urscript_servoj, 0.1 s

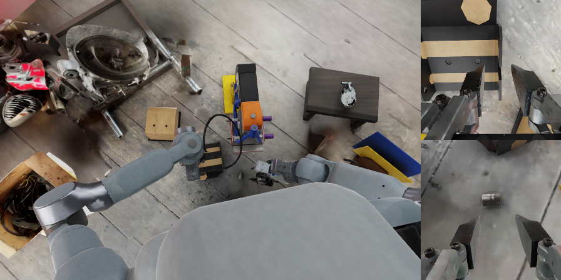R joints -70 33 -22 100 14 -18 -16, 210 -158 63, 19 47 -87, 91 -41 -3, 38. L joints 29 -60 51 -94 60 -23 72, 301 54 89, 3 -1 -100, 6 100 -1, 28. Camera 102 32 1203, 24 -5 -97, -22 -98 0
servoj([-1.2233, 0.5796, -0.3889, 1.7411, 0.2525, -0.3177, -0.2796]) # right
rq_move(159) # right
servoj([0.5123, -1.0524, 0.8903, -1.6329, 1.0557, -0.4049, 1.2543]) # left
rq_move(185) # left

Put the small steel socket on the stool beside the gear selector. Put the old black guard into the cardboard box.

servoj([-1.2153, 0.5903, -0.4042, 1.7559, 0.2186, -0.3348, -0.2718]) # right
rq_move(157) # right
servoj([0.4928, -1.0464, 0.9134, -1.6326, 1.0480, -0.3924, 1.2491]) # left
rq_move(182) # left
